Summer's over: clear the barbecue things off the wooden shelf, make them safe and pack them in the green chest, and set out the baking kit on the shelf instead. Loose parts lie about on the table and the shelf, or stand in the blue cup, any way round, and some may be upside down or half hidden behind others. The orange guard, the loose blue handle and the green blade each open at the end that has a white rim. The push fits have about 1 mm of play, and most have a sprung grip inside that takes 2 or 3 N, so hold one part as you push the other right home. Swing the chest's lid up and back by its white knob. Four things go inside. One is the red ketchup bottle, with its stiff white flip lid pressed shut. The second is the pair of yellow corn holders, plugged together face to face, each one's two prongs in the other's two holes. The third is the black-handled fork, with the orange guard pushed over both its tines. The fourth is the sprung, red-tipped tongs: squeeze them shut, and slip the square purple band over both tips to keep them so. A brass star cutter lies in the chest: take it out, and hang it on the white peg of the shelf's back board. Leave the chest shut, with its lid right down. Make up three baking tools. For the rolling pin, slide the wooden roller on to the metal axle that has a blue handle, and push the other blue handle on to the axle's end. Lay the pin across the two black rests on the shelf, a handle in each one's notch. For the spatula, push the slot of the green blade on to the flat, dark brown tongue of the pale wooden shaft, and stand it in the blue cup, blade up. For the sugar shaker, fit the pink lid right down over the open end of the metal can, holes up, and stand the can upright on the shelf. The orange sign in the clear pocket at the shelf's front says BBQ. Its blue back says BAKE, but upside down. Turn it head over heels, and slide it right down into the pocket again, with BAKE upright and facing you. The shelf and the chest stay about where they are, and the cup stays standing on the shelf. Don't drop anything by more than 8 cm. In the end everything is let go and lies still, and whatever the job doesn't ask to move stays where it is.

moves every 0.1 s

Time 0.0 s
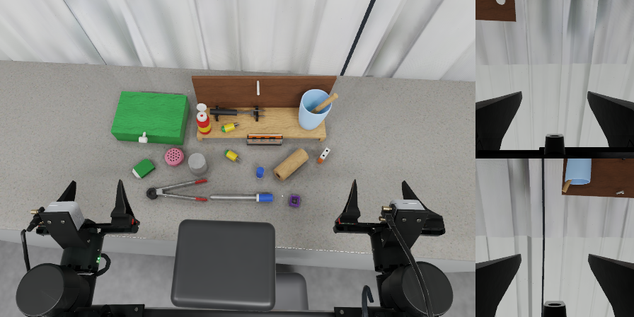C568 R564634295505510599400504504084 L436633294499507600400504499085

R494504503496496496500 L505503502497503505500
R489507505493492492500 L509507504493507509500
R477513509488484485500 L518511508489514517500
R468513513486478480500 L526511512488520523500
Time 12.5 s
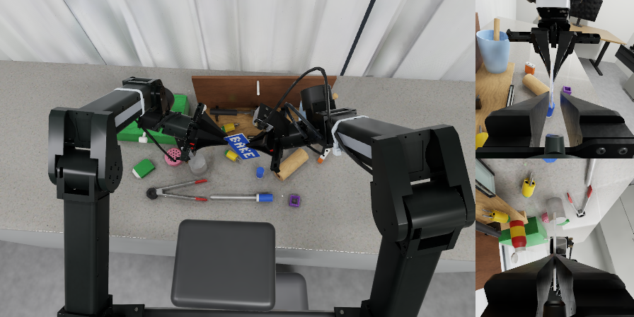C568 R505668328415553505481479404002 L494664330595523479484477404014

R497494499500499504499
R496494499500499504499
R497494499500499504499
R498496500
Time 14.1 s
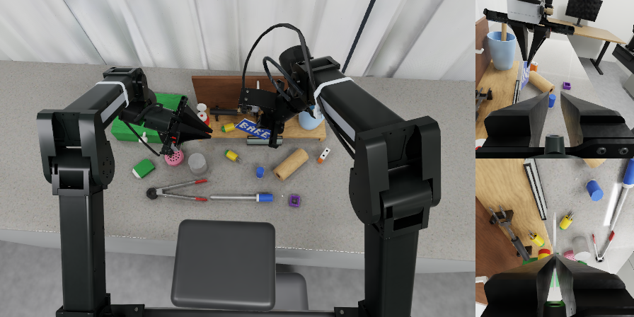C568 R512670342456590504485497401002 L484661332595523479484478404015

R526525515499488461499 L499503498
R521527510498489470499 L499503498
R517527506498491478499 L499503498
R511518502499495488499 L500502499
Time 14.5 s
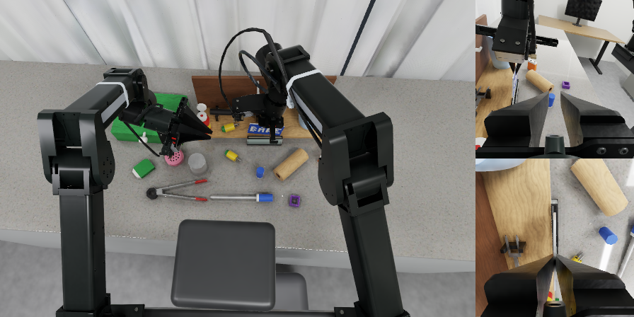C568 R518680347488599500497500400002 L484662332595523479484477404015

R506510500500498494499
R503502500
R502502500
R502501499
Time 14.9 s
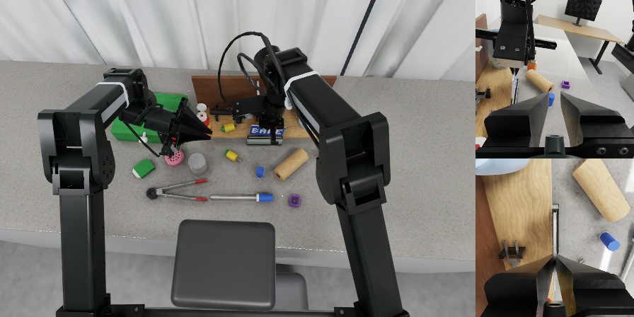C568 R518682347490599500498500400002 L484662332595523479484477404015

R502501499
R502501499
R502501499
hold
hold
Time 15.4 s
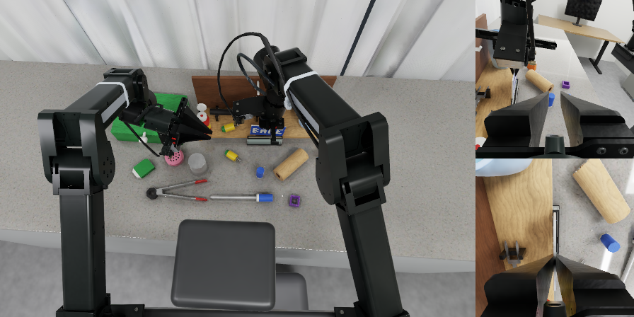C568 R519682347491600501498501400002 L484662332595523479484477404015

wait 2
R499501499
R498502499
R497503499500500501499
R497504500
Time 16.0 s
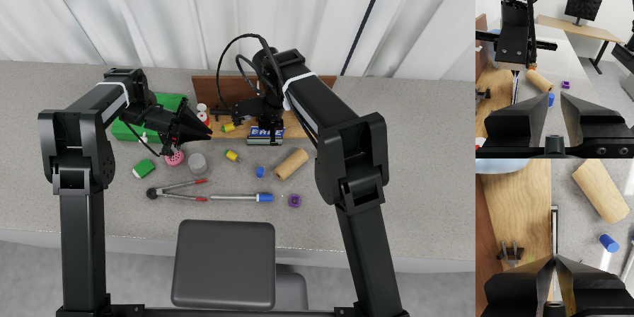C568 R518682346492600500499500400002 L484662332595523479484477404015

R497505500
R497506500
R498506500
R499505500
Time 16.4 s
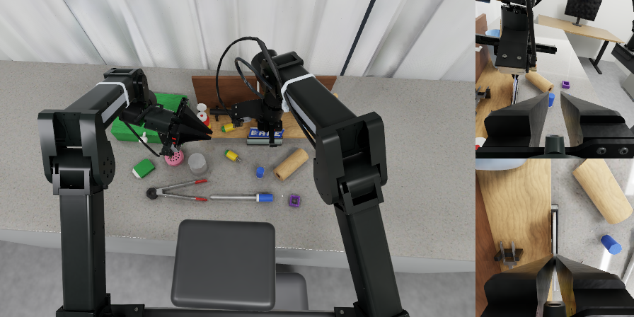C568 R518684346492600500499500400002 L484662332595523479484477404015

R501503500
R502501500
R502501500
R503500500
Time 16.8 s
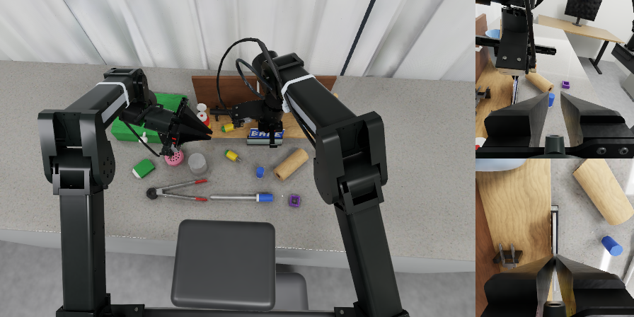C568 R518685346491600500499500400002 L484662332595523479484477404015

R502500500
R502500500
R502502501
R502504501
R501506501
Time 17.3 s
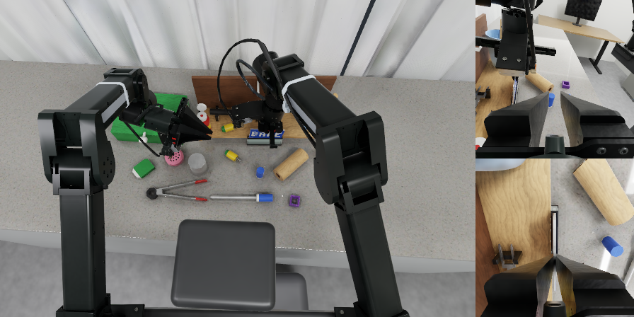C568 R518686346491600500499500400002 L484662332595523479484477404015

R501508500
R502506500
R502504500
R502503500
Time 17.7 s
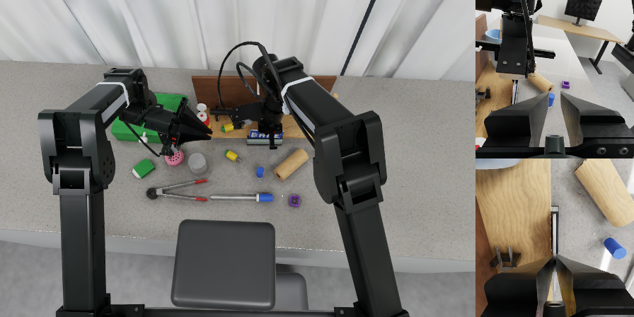C568 R518687346491600500499500400002 L484662332595523479484477404015

R502502500
R502501500
R502501500
R502501500
R502501500
hold
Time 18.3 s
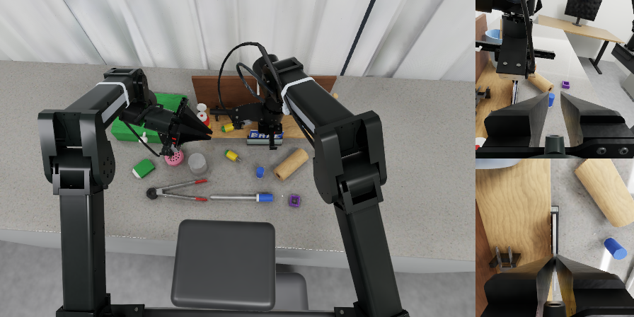C568 R518688346490600500499500400002 L484662332595523479484477404015

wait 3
R501503500500500498499 L494503500509503502500
R500505500500500497499 L488506501517506504500
R498509500500500494499 L476511503534512509509
R498511500500500492499 L467514505547517513509
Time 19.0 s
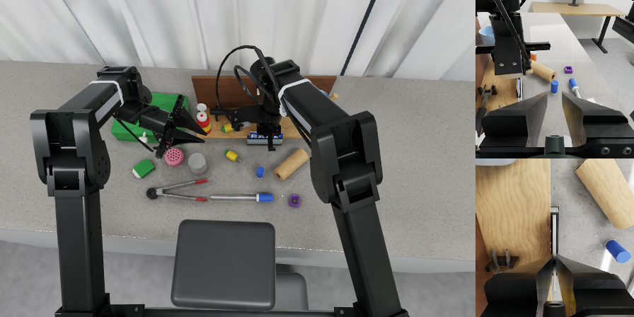C568 R518690346494600500499500400002 L479665331590537477475501403020

R498510500500501494499 L462517508555520516512
R499507500500501497499 L460521510556522518508
R499503500 L460522511555522521512
R499501500 L459521513554522523509
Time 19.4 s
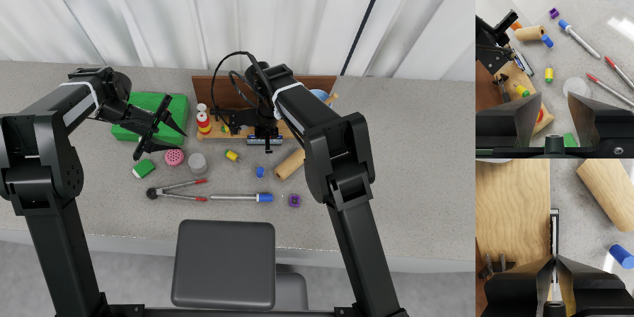C568 R518693346497600500499500400002 L464673332572569490445547431035

R499500500500500499514 L461519516550521524511
R499500500500500499512 L462517518547519525507
R499499500500500499508 L463515518543517526500
R496498501 L464512519541516527500
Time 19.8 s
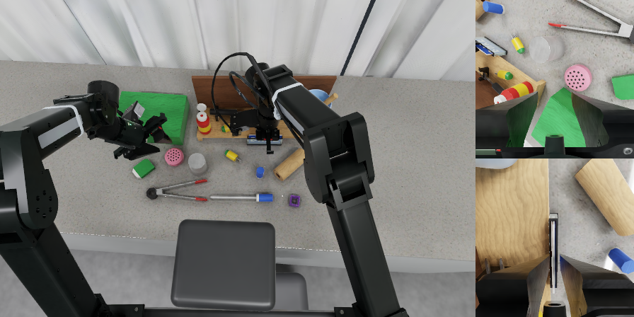C568 R519694346500600500499500400013 L451680333547587516417549473043

R496496501 L465509520538514527500
R496495500 L466507520535512527500
R498487499 L468505520533509527500
R498479500 L469503520531507528500
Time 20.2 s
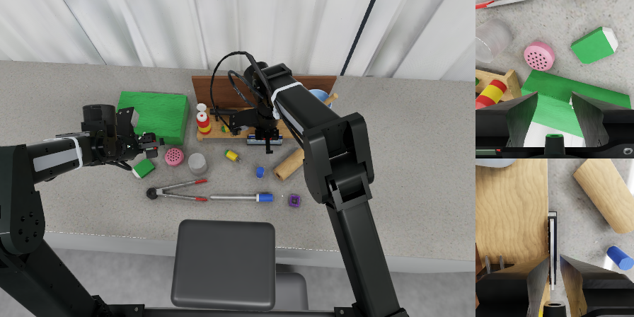C568 R518692346500600500499500400013 L439687334521588543403523500043

R498479501 L475498519526505524500
R498483501 L481494517521504519500
R499491500 L488491515515503511500
R499495500 L494491512509502506500
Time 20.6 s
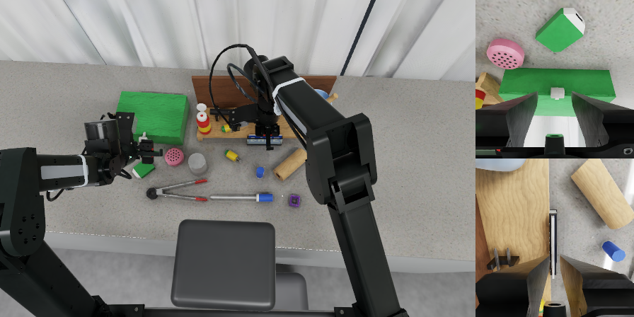C568 R518688346500600500499500400013 L434688337506582558400502507043

R498495501 L497492509506501502500
R498495501 L498494506504500501500
R499496501 L499494506504500501500
R498496502 L499494506504500501500
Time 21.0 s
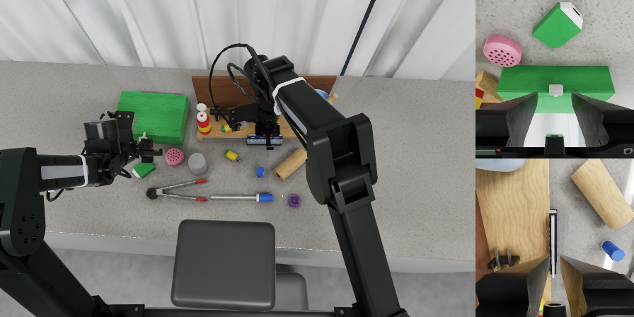C568 R518687346500600500499500400013 L433687338505580559400501508043

R498497501 L499495505503500501500
R499498500 L499497503
L500498502
L500498501
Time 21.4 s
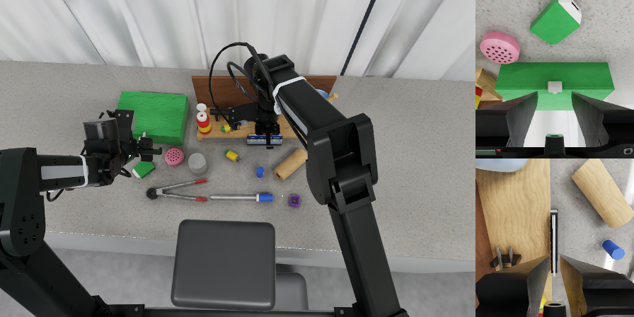C568 R518686346500600500498500400013 L433687339505579561400500508043

hold
hold
hold
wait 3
L501504503
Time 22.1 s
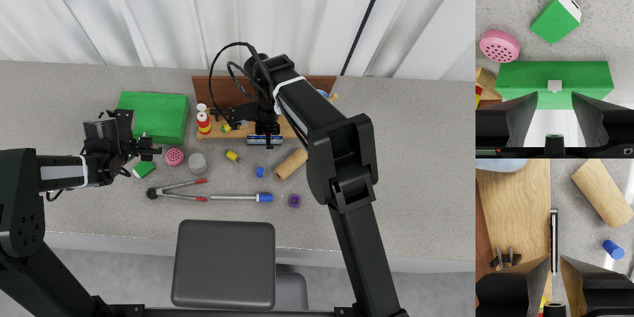C568 R518686346500600500498500400013 L433686339504579561400500508043

L501507505
L501512509
L501515512
L501512510
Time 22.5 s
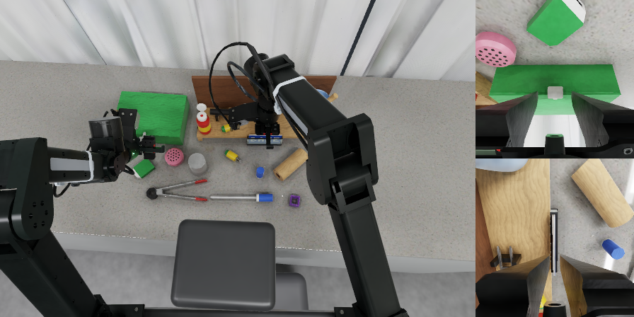C568 R518686346500600500498500400013 L433691342505579561400499508043

L500508507
L500504504
L500502502
L500501501500499499465
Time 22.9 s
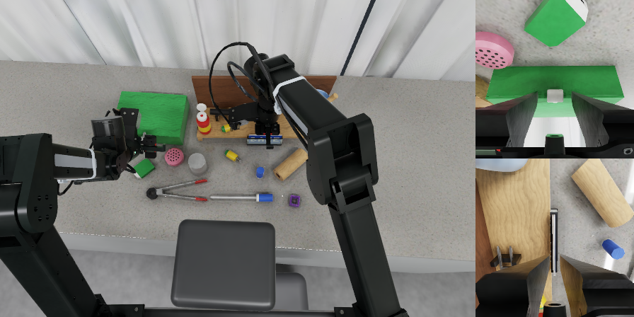C568 R518686346499600500498500400013 L433692343504579561400499508037

L500501501500499499465
L500501501500500499478
L500501501500500499490
L500501501500500499489
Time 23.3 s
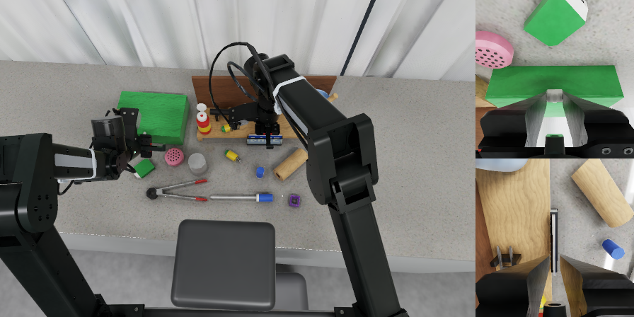C568 R518686346499600500498500400013 L433692343504579561400499508020

L501501500500500499489
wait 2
L501496500
L500491500501500499490
L501479501503500499490
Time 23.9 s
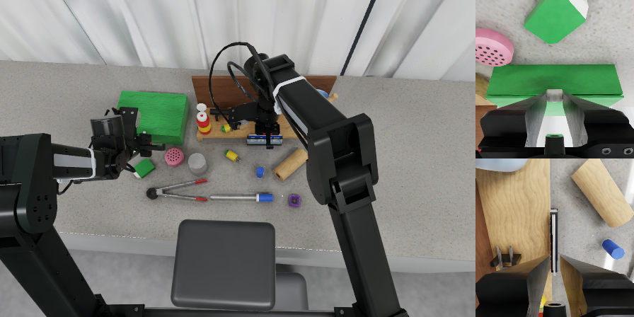C568 R518686346499600500498500400013 L433690344505579562400500508020

L501468504504500499490
L501461509505500500490
L502459512505500500490
L502458518505500500490
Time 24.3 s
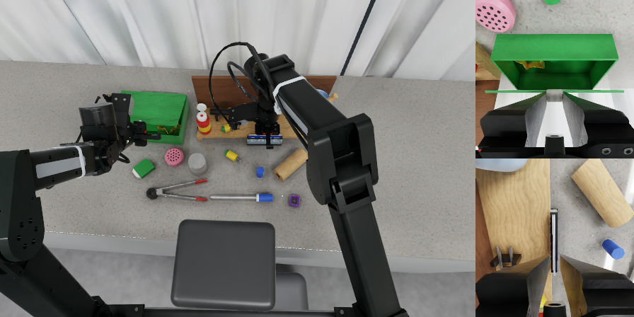C568 R518686346499600500498500400013 L434677347505575566400500508020

L503459522506500500490
L503462527506500500490
L503463530506500500490
L504468533506500500490
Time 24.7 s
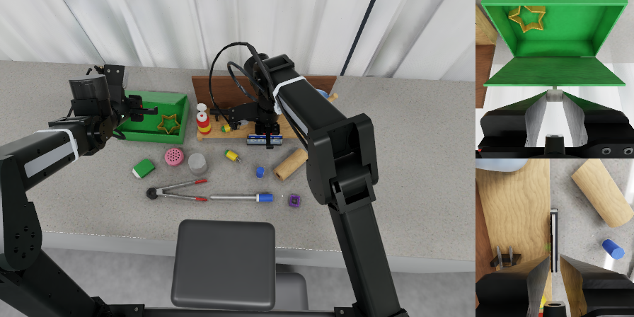C568 R518686346499600500498500400013 L434663359506569572400500508020

L504474533505500500490
L504478536505500500490
L504482538505500500490
L505487540505500500490
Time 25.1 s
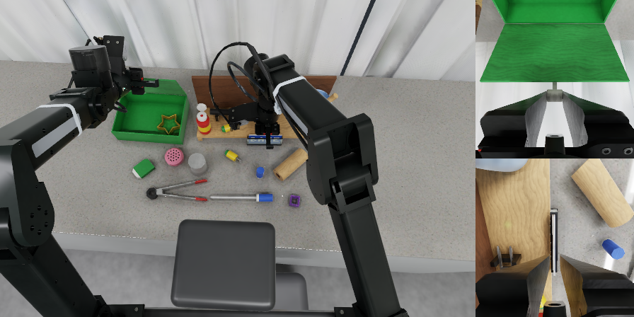C568 R518686346499600500498500400013 L436656374507564577400500508020

L505490540505500500490
L504495537505500500490
L504499533504500500490
L503501526504500500490
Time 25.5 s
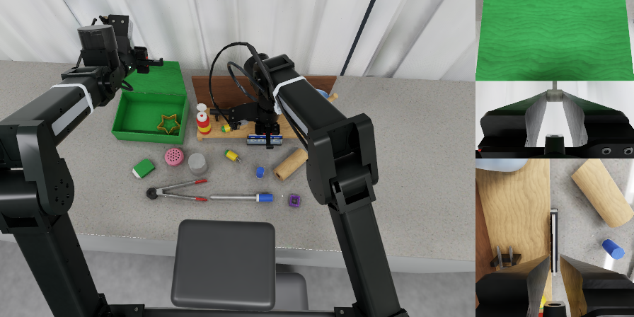C568 R518686346499600500498500400013 L437655388507559581400500508020

L503502520
L502501513
L501501507501500500490
L501500503501500500517
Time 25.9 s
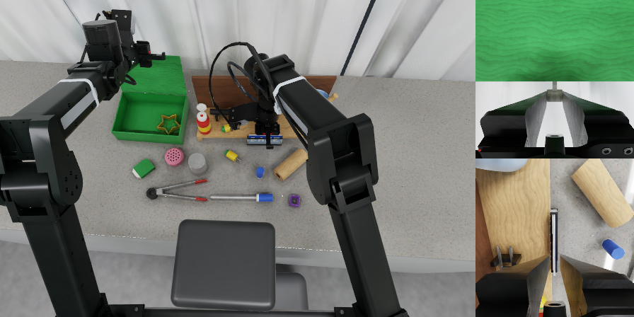C568 R518686346499600500498500400013 L437656392507557582400500508021

L501500501501500500517
L500499501500500501513
hold
hold
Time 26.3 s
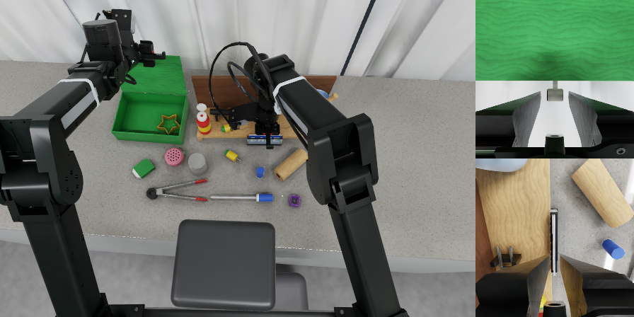C568 R518686346499600500498500400013 L437655393507557582400501509035

hold
hold
hold
hold
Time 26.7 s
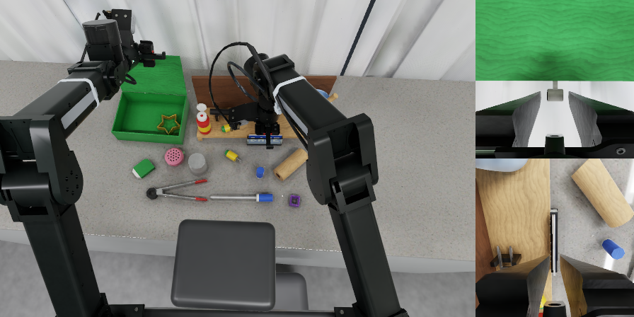C568 R518686346499600500498500400013 L437656393507557582400501509035

L500499499
L500498497
L499494491
L498488485
L498485486
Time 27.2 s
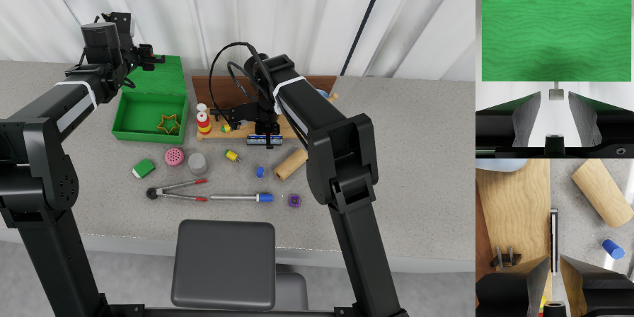C568 R518686346499600500498500400013 L437654389507558581400500508035

L498486489
L498492494
L498496498
L498497499
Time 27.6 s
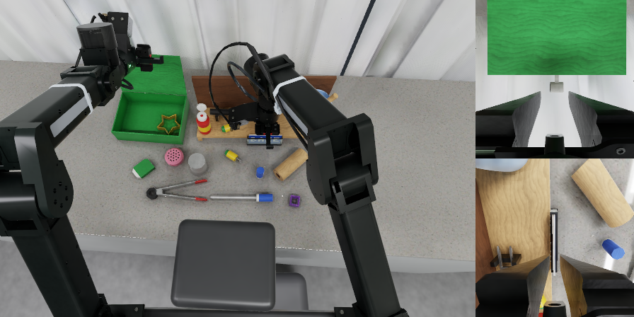C568 R518686346499600500498500400013 L437652387507558581400500508035

L498497500
L497496500
L498496500
L498497500
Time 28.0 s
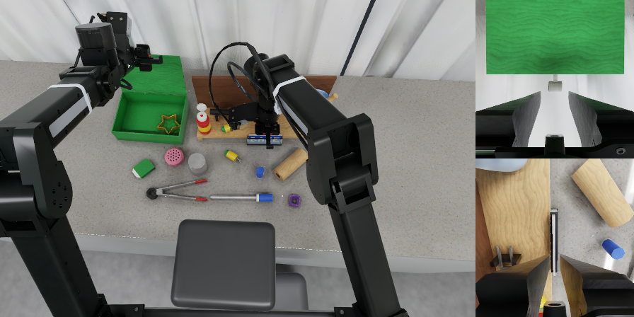C568 R518686346499600500498500400013 L437652387507557582400500508035

hold
hold
hold
L504502491499506499500
L509506482498511499500
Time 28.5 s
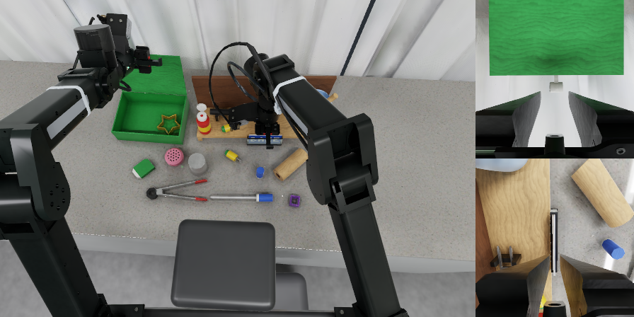C568 R518686346499600500498500400013 L437652384510558581401500512035

L519515467498524499511
L528522457499534498511
L534527455501541495514
L536529457503543493509
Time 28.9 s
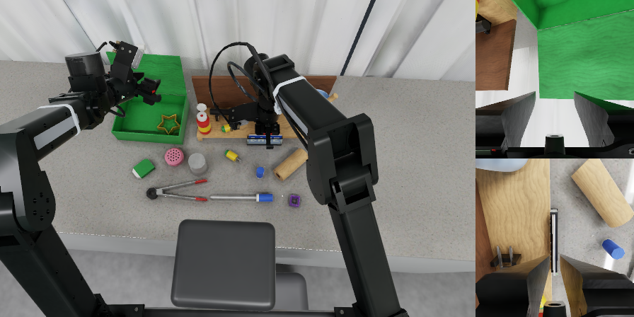C568 R518686346499600500498500400013 L447661369544558569414505550051

L539531460508543490505
L540537460509542488500
L540538464513540483500
L539537469516538480500
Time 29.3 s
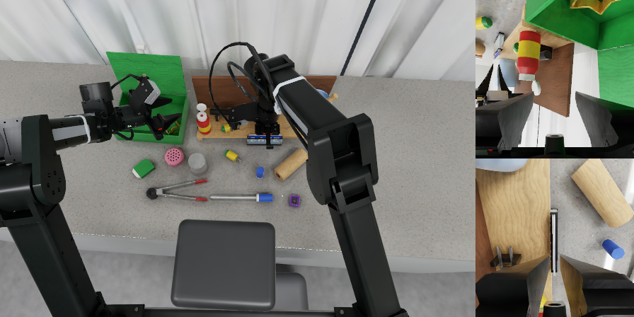C568 R518686346499600500498500400013 L461676356581540543451508587053

L531531478515530481500
L525524485513522483500
L516511492508513488500
L508503495504507494500
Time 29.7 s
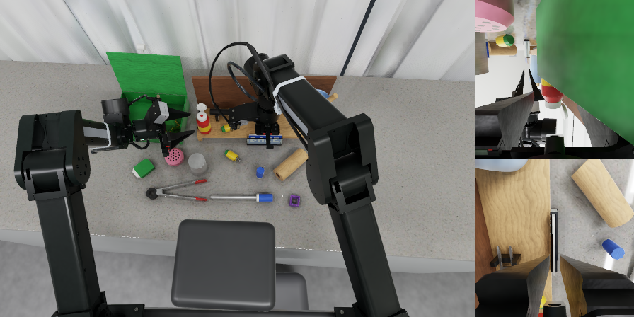C568 R518686346499600500498500400013 L468684353594520526473500596053

L503498498501503497500
L502500496499502498500
L502502495498501498500
L502502495497501498500
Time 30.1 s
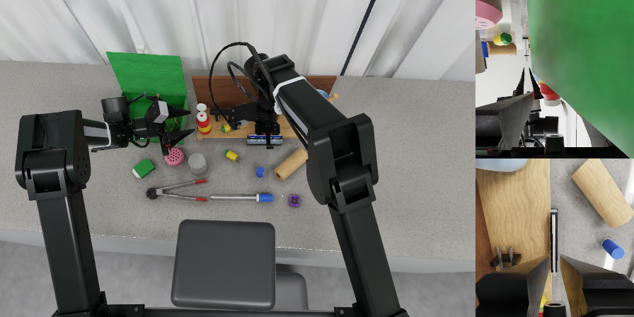C568 R518686346499600500498500400013 L468684353595519526474498597053

L502502496497501498500
L502502496497501498500
L502501498
hold
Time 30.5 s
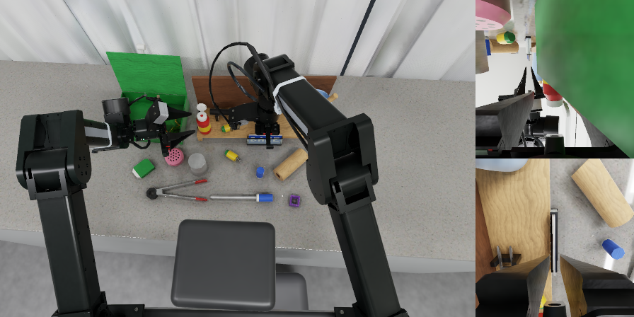C568 R518686346499600500498500400013 L469684352595518525475500597053

hold
hold
hold
R498496498497502506500 L503501501
R497491495494503511500 L506502501
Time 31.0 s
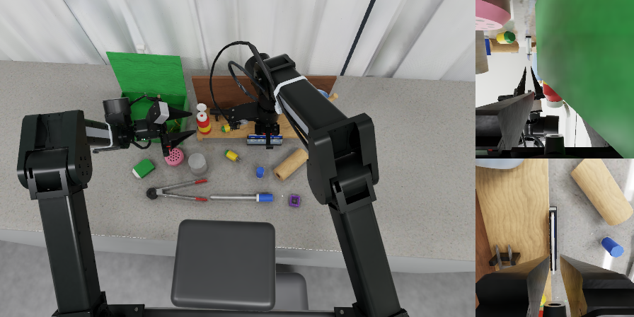C568 R517686345495600498498498400013 L470684352595517524475501597053

R494480490488506522493 L513503503
R494471488484509529493 L517504504
R490466486482512535492 L516504505
R486465483481513536500 L514504505
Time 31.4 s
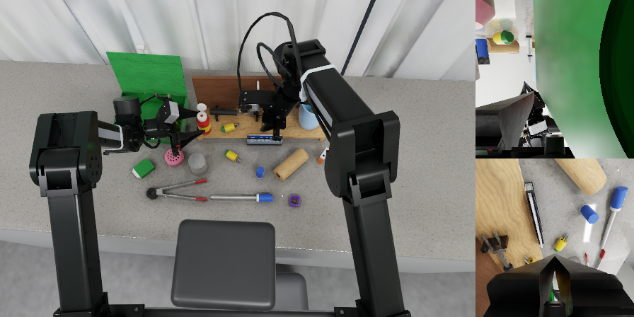C568 R515676342458589483490476403000 L476685353596516523477501597053

R477469484482512535500 L507503505
R472472486483512534500 L503502504
R476482491487509524500 L500502503500498501469
R482488495492506515500 L499502503501499501469
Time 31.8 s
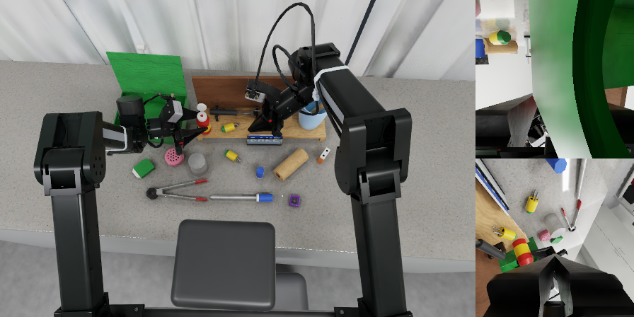C568 R506668338427563476490455411000 L477685354596516523476501597039

R491494499497504507500 L499502502500499501481
R497498499498502502500 L499502501500499501488
R500498501 L499500501500499501488
L499497501500499501488
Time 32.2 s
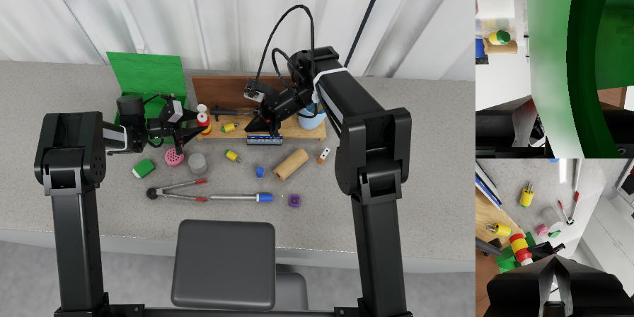C568 R504667337424560476490453412000 L477685354596516524476501597036

L502489498499499503490
L504481494499500504490
L514477483501504507490
L521478472501507510490
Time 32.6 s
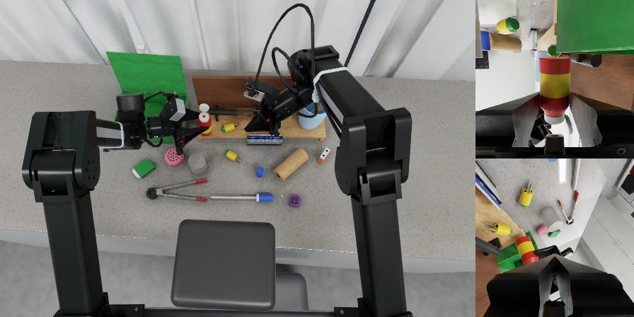C568 R504667337424560476490452413000 L480679349595524522477502597036

L528484462500510514490
L531487456500513516490
L533495456500515516490
L534501457500516516490
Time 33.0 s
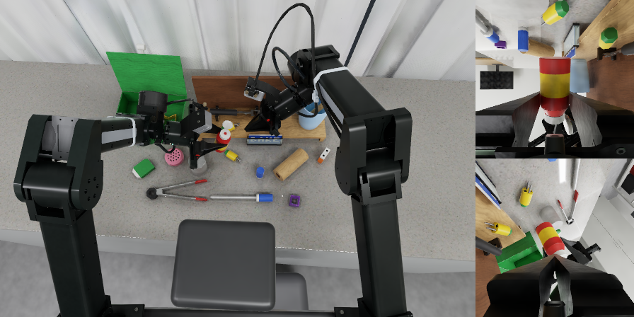C568 R504666337424560476489452413000 L494676334590543505494501600036

L524505470500512512490
L515504482501507507490
L505500496502503502490
L502496500
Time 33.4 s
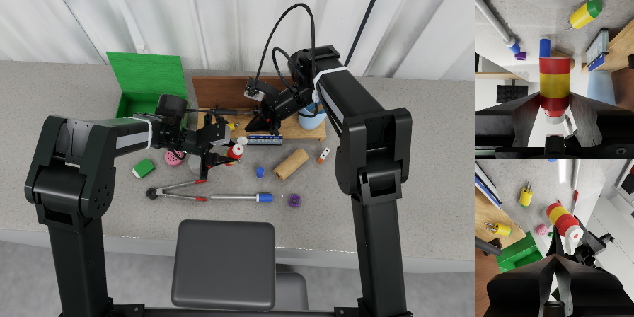C568 R504667337424560476489452413000 L499679327586551497503502600036

L501495501
L501495501
L501495501
L501495501
L501495501
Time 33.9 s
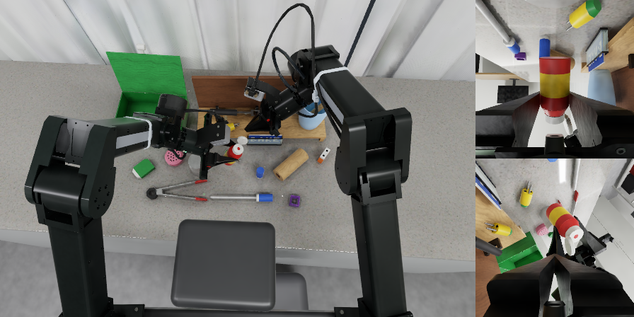C568 R504667337424560476489452413000 L499679327586551497503501600036

L501496501
L501497501
L500497500
L500498500
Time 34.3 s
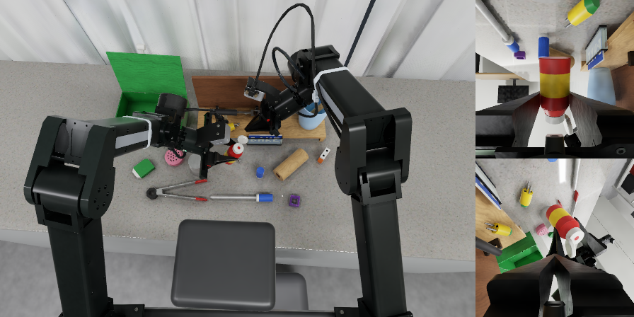C568 R504667337424560476489452413000 L499678327586550497503501600036

hold
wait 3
R499500498
R499499496
R497499491501500501500
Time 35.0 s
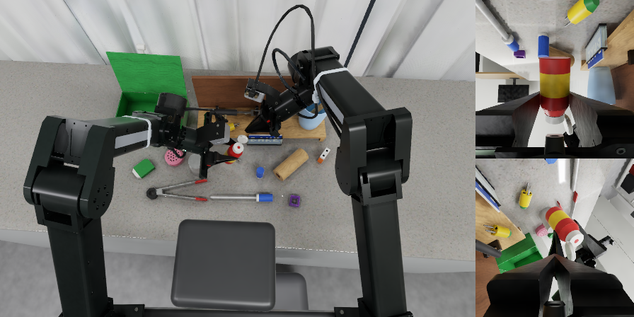C568 R505667336424560476489452413000 L499678327587550497503500600036

R496497489
R495495488
R495495488
R496496488501499501500
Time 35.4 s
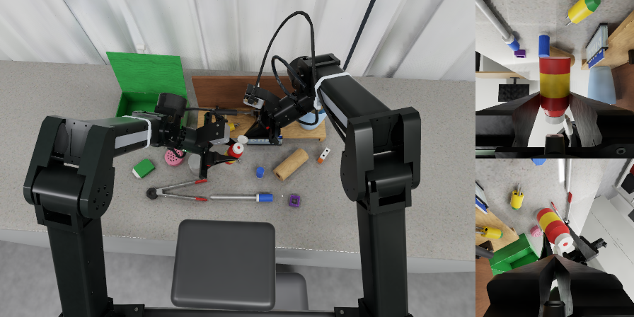C568 R504666332423560477489453412000 L499677327587550496504501600036

R495496486
R493499485
R492502485
R491505488
